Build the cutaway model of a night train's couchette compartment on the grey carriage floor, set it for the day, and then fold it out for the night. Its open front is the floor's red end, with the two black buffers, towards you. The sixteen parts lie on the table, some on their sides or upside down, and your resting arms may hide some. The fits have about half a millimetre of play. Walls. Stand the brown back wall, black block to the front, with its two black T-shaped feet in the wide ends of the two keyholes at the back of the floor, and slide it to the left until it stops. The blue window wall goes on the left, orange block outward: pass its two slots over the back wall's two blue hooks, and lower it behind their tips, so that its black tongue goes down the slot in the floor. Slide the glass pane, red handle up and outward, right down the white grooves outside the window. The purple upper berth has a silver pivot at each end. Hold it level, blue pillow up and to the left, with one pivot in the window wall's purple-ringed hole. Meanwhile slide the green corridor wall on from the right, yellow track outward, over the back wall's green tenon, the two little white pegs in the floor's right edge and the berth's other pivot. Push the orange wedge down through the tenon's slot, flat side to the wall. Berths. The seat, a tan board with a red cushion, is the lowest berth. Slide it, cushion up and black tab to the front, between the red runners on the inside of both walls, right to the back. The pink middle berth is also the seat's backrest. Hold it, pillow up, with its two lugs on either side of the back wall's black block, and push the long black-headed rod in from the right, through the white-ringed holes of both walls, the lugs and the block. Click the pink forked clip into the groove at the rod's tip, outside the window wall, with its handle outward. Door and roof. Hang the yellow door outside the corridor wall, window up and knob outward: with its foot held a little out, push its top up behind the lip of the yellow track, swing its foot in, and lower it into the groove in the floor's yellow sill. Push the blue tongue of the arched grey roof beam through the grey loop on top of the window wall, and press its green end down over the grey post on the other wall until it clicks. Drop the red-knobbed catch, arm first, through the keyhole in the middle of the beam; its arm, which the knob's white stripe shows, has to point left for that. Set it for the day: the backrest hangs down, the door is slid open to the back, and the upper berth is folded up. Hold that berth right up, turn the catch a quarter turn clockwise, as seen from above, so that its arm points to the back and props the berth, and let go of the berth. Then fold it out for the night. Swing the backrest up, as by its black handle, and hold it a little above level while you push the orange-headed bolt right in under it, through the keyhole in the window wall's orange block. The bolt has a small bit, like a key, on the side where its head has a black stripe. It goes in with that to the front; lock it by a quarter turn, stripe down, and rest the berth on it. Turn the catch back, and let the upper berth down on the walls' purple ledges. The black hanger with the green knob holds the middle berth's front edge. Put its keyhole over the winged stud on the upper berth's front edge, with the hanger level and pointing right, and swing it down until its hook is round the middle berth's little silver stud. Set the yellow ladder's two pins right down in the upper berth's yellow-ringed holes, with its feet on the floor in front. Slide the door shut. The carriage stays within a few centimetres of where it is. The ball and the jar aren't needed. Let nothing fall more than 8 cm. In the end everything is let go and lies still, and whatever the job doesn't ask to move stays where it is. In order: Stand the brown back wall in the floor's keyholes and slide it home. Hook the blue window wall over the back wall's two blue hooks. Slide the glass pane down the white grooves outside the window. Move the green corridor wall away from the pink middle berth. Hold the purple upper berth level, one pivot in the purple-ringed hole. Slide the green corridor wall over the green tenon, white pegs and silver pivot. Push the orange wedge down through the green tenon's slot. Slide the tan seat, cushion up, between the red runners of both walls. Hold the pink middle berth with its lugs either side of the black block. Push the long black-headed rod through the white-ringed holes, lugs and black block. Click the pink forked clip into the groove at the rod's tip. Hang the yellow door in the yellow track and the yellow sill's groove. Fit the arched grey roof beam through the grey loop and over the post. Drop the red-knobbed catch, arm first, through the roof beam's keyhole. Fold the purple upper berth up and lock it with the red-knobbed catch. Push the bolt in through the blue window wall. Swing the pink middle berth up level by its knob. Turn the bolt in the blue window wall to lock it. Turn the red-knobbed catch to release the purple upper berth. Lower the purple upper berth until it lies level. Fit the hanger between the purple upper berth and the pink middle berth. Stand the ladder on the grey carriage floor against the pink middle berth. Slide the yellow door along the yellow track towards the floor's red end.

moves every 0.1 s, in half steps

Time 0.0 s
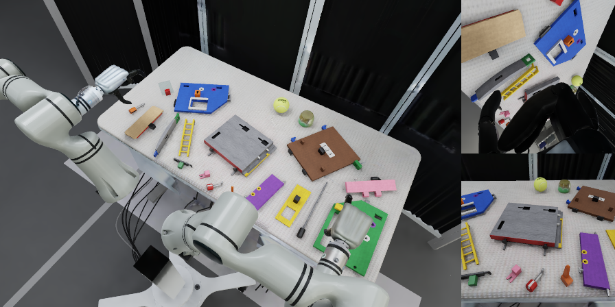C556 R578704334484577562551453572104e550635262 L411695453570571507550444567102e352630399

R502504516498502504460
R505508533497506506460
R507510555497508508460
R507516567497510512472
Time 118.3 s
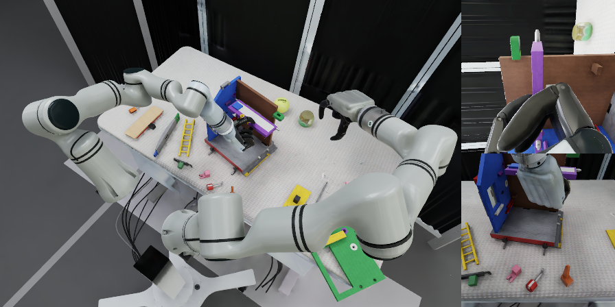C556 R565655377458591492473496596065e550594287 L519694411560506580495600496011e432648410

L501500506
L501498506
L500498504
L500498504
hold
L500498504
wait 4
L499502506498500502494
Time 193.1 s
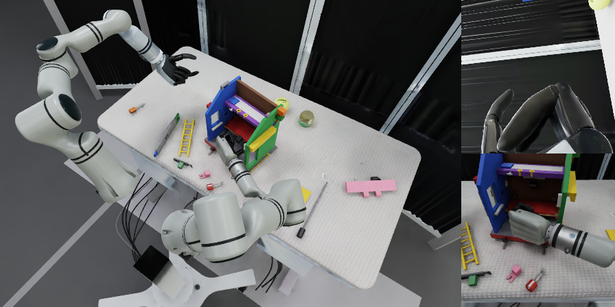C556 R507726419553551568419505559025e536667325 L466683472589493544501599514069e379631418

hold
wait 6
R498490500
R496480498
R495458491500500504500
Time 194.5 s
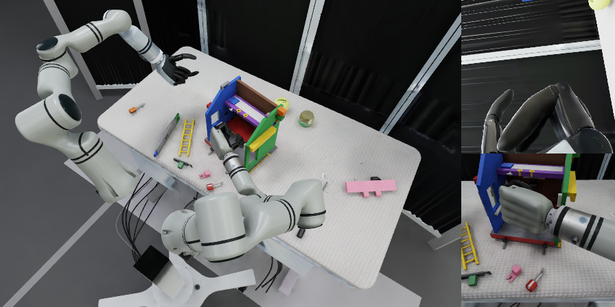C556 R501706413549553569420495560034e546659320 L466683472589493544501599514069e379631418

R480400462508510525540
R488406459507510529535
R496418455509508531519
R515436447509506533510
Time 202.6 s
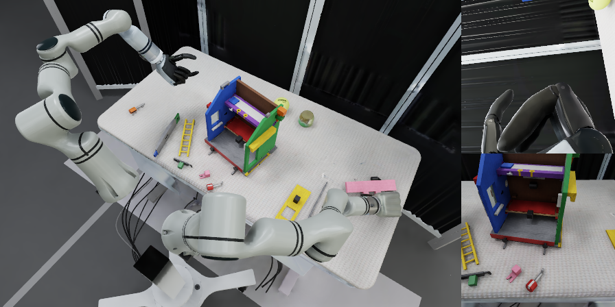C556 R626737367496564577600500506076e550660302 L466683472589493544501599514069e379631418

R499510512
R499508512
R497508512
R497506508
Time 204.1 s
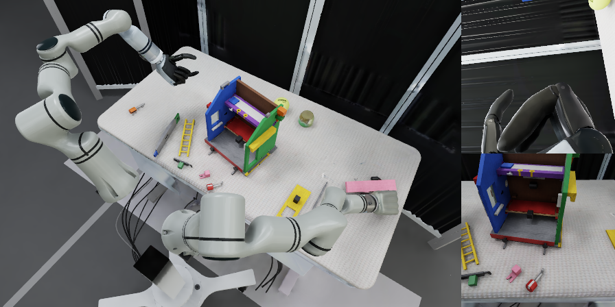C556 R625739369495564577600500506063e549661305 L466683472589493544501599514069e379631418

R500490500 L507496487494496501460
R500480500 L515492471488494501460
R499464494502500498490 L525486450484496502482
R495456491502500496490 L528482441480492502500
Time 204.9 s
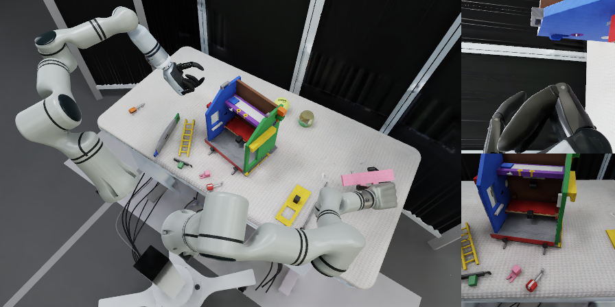C556 R617725370492558581599495513063e553655292 L475678454582508556499599487031e380626419

R457454490511486487490 L530478437480492502500
R453454491513486487490 L530478439480492502500
R449456491513486487490 L530480441480492502500
R467470493509490491490 L522484460486496501500
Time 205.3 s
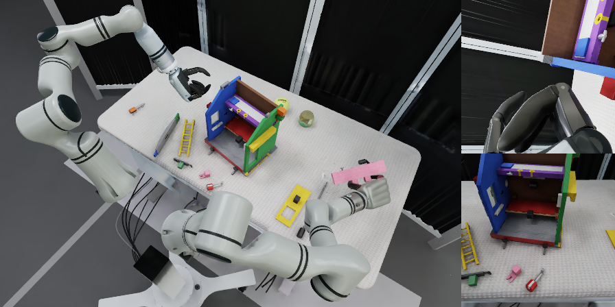C556 R607716370488550585596485522063e552655281 L481675442578518560499596472031e383624420

R467472491507490491490 L520484458486496499500
R454462493511486489490 L525484450482492500500
R444458494513484489490 L532478439480494500500
R465472492509490491490e494492475 L522484460486496501500
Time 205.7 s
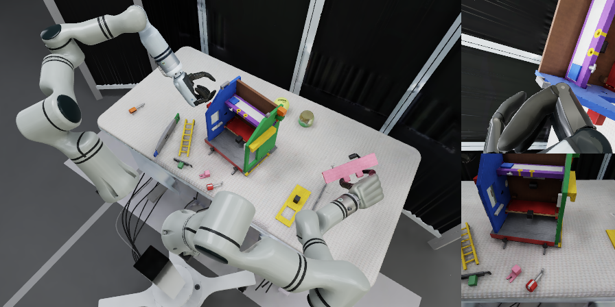C556 R597708369482543588592476530063e549655273 L486671431575527561501591459031e387622421

R464470494509490491490e494492477 L520484460486496501500
R454462495511486489490 L521484452480492500500
R444456496513482487490 L526478438478494500500
R464472494507490491490 L520486460486496501500
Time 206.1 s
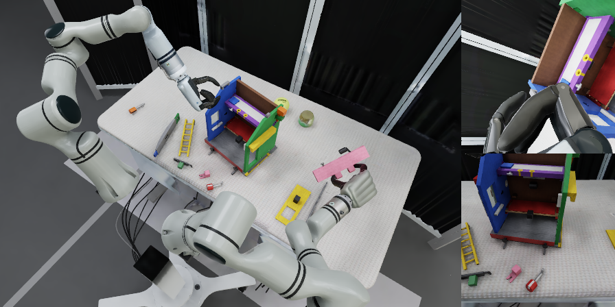C556 R588701369477538590587468536063e547654268 L490669423571535561502585448031e389622422

R462472496509490491490 L516482461484496498500
R452462495513486489490 L513480455478494498500
R444458496513484489490 L515476447476496496500
R462472496509490491490 L512484465484498498500
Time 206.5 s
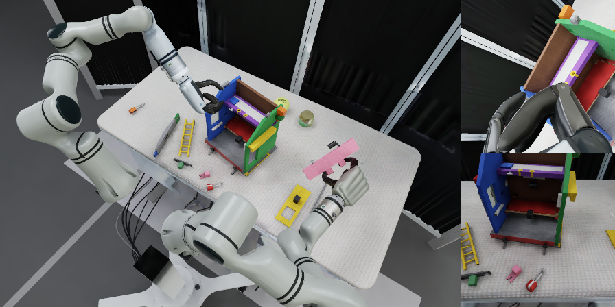C556 R579693369471532590581459541063e545654264 L492665415569543558506577437031e390622422

R462470496511490491490 L510482463484498498500
R452462497515486489490 L509476455478496498500
R446458497517484488490 L511472447474496495500
R446458497518486486490 L511472447472494497500
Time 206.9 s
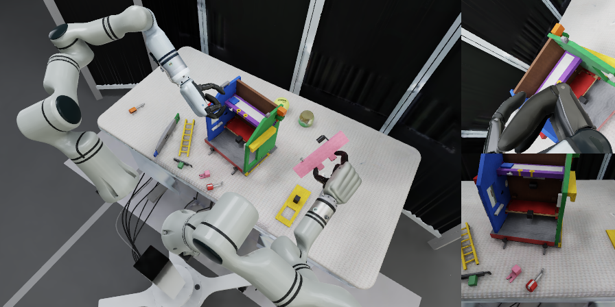C556 R569685369464524590573448544063e543654262 L494661406567551553509566425031e391623422

R446458497520486486490 L510472443470494497500
R454464497519488488490 L509474449476496496500
R454464497517488488490 L509476449474496495500
R448458499521488486490 L512472445472494497500
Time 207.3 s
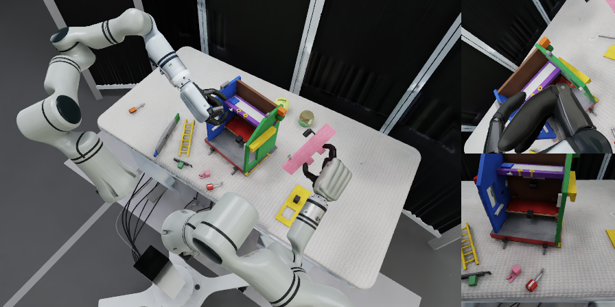C556 R559677369457515589564435542063e542657262 L496656395566560545513550414031e391626422

R454462497519490488490 L509474451474496497500
R454464497519488490490 L509474451476496496500
R448458499521486486490 L510474445472494497500
R454462501517488488490 L511474451474496497500
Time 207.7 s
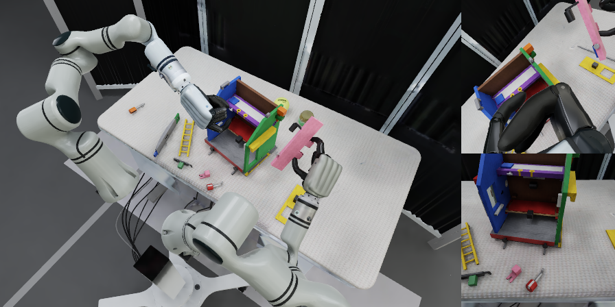C556 R549668369451507587554424537063e541660264 L498651385565567536517533407031e391629422

R452462499519486488490 L511474451474496495500
R448458499521486488490 L510472445472494495500
R452462499519488488490 L507474450474494497500
R454460499519488488490 L511476453476494498500
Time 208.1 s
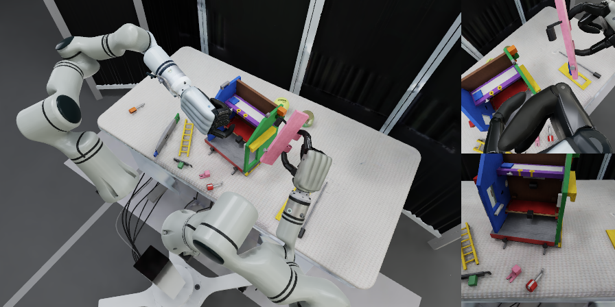C556 R539660369443500582544415530063e541663267 L500646375565571526522514404031e392632422

R450458501521486488490 L511476449474494497500
R452460499519486488490 L509478451476496498500
R460466500515490489490 L511488467482498496500
R468472499515492491490 L514496479488498497500
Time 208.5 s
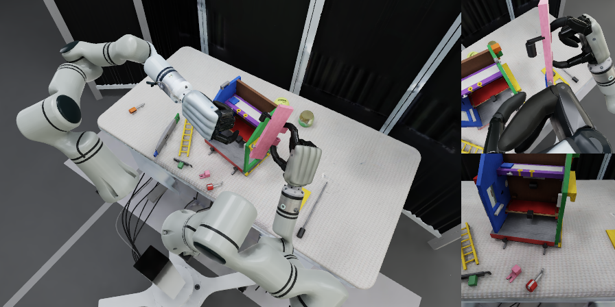C556 R530653369436495577535409522063e542664271 L502642367566573517525499403031e394635422

R472476499513492493490 L514500483492498499500
R478480500509494495490 L510500485494500499500
R482484500509496495490 L507500489494500499500
R486488499506496497490 L505500492
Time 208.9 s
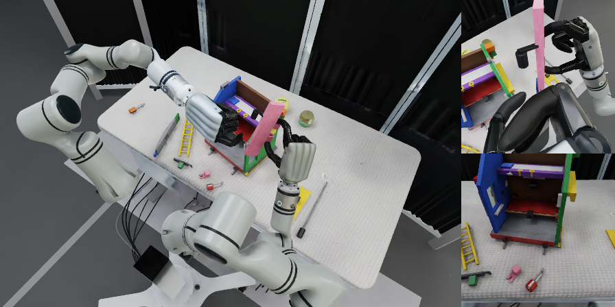C556 R526649369433492574530406518063e542666274 L504642365566573514526495404031e395637422

R490492499504496498490 L506502497
R490490499504498498490 L506504497
R490490499504498496490 L508504499
R490490499504496496490 L508504501
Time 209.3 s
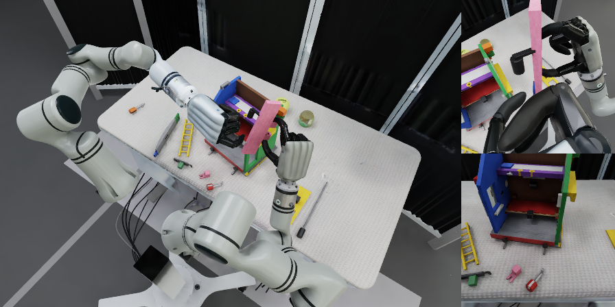C556 R524648369431491572529406516063e543666275 L505642364566574514526495404031e397637422

R490490499504496496490 L508504501
R494494499 L504504500
hold
hold
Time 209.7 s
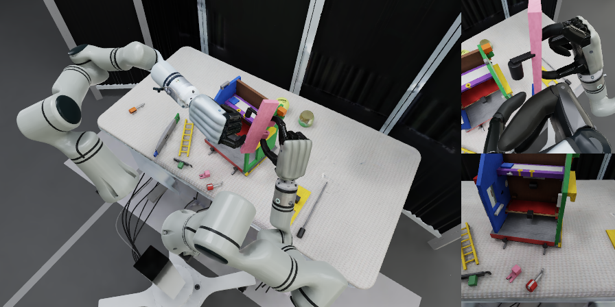C556 R523647369430491571527405515063e543666276 L506643364566573514526495404031e398638421

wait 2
L510512503498498502500
L518520504496498502500
L516516504
L514510501
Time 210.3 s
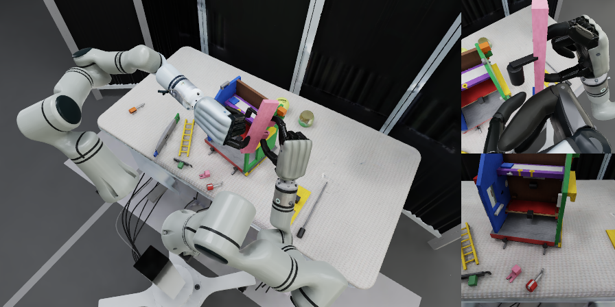C556 R523647369430491571527405515063e543666276 L509646365566574513527493404031e399640421

L514508501
L514506501
L514506501
L514506501
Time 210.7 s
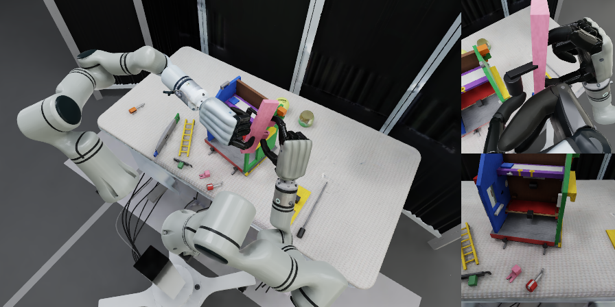C556 R523647369430491571527405515063e543666276 L512647366566574513527493404031e402641421

L508504501
L506504501
L508504501
L506502501
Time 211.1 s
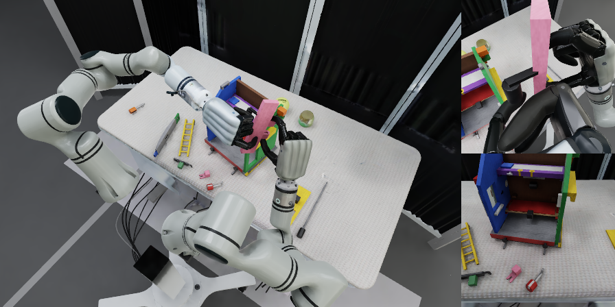C556 R523647369430491571527405515063e543666276 L513648366566574513527493404031e403642421

hold
L500500498500500500472
L500500498500498500472
L500500500500498500494
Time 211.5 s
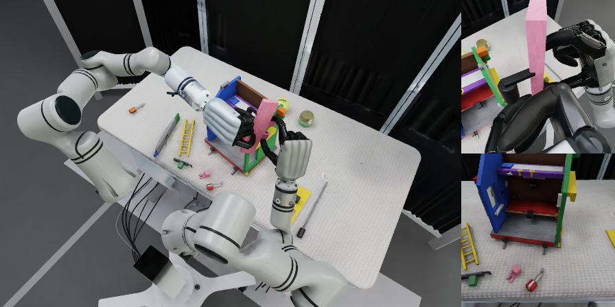C556 R523647369430491571527405515063e543666276 L514648366566574513527493404011e403642421

L498500500500500500494
L498500500500500500494
hold
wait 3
R500500500500502502520
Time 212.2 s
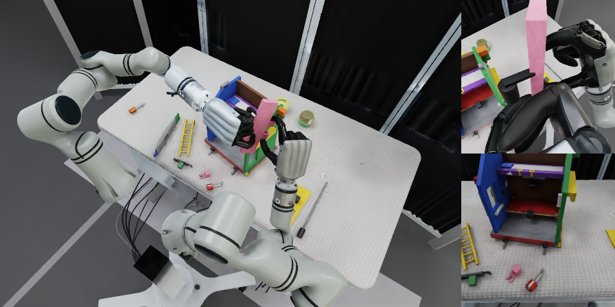C556 R523647369430491571527405515063e543666276 L514648366566574514528493404011e403642421

R500500500500502502520
R500500500502500502515
R500500500500500500505
hold
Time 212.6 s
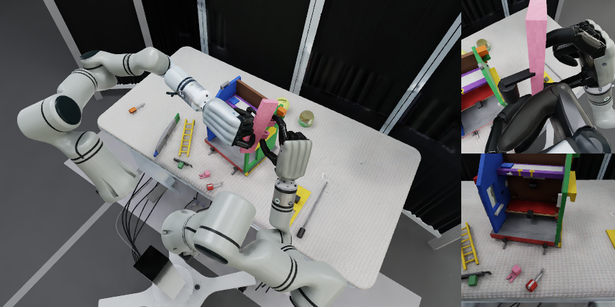C556 R523646369431491571528405515070e543666276 L513648366566574513528493404011e403642421

hold
hold
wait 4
R507502493
R514502485
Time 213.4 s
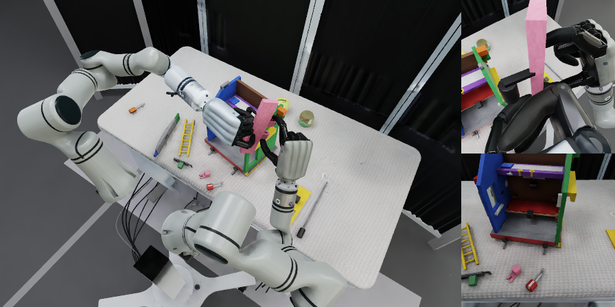C556 R524647368431491571528405515070e543665275 L513648366566574513528493404011e403642421

R526512481498500500500
R532524481496502500500
R535544493488508501500 L496510502504498502494
R534558505484512502500 L490520501508498505494
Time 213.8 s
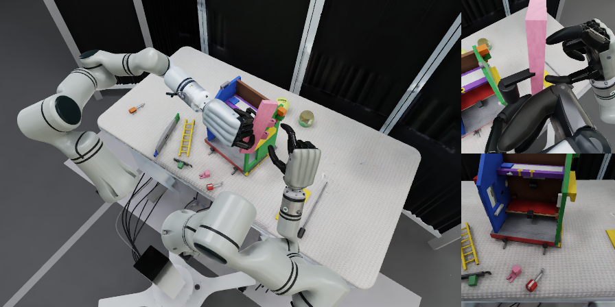C556 R530653366433495574528406519070e543665273 L513649366565575515528495404011e403641421

R525550509486510503500 L490518501508498503494
R524550504485510507461 L483532504514494505494
R530560499483512508461 L475550506521492510494
R528554497483512508485 L475546506521494510494
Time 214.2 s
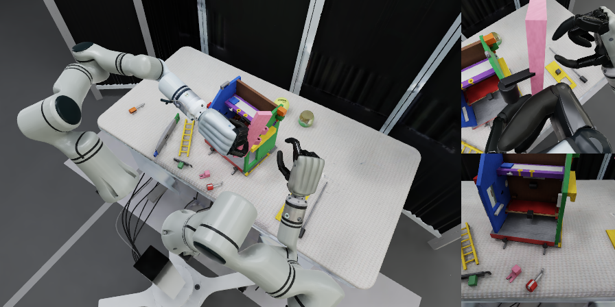C556 R536664366440501580534410527034e540666271 L509657366560576525532506405011e400634422

R522542496483508512500 L475546510523494510494
R520538496478508516500 L471556511527492513494
R517530496480506514500 L475548508523494510494
R517530496478504518500 L474542516527494513494
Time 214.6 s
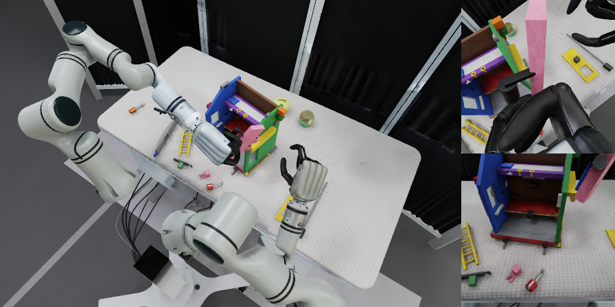C556 R540671366443506582546420538034e540662265 L503669368548577541535526410011e402614421

R518534498472504523500 L469548525530492519494
R518538498467504525500 L470544537534496521494e549356453
R519538496469502525500 L474536544532498523494e543398448
R520540496469502525500 L474538540530496525494
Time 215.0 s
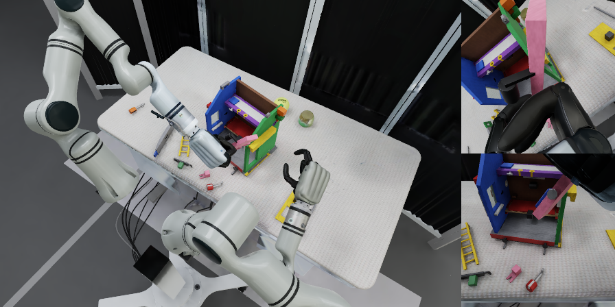C556 R543678365443513581558437551034e541655260 L497677374536574557531548418011e410592413

R520538496467504527500 L470544539523490530494
R519538496467504527500 L476536540527498527494e545456454
R519538496469504525500 L474538540527500527494
R520536496469504525500 L476534536527508527494
